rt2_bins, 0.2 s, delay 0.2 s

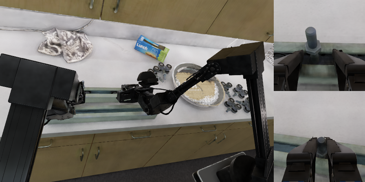R 488 -149 91, 89 4 -46, 3 -100 -3, 11. L 538 93 50, 84 -12 -52, -15 -99 -1, 40. Camera 29 193 710, 51 -46 -73, -37 -88 30

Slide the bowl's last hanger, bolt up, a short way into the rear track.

0 129 129 129 127 127 128 121 128 128 129 128 128 129 99
